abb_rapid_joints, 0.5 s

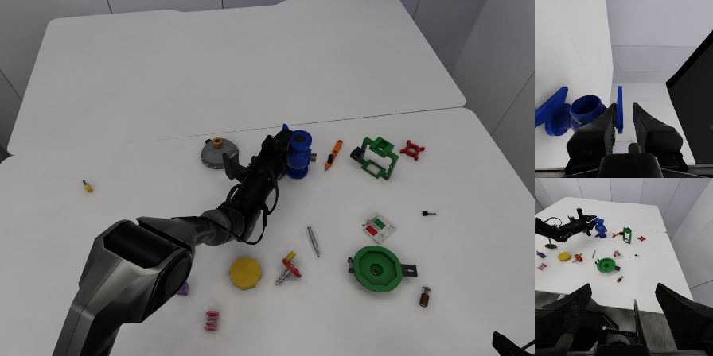R joints 6 0 -26 0 66 -5, 102 -295 224, 82 11 -57, 16 -99 4, 100. L joints -36 144 -90 -1 -53 -88, 544 -50 111, 84 -53 3, -2 2 100, 24. Camera 14 44 688, 60 -6 -80, -10 -99 0
T_ROB_R: MoveAbsJ [6.1,0.1,-26.0,-0.2,65.5,-4.9], vmax, fine, tool0;
T_ROB_R: g_MoveTo 99.6;
T_ROB_L: MoveAbsJ [-35.8,144.2,-90.3,-1.5,-52.7,-88.3], vmax, fine, tool0;
T_ROB_L: g_MoveTo 23.6;

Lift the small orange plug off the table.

T_ROB_L: MoveAbsJ [-35.8,140.0,-79.1,-0.9,-57.9,-88.7], vmax, fine, tool0;
T_ROB_L: g_MoveTo 24.0;
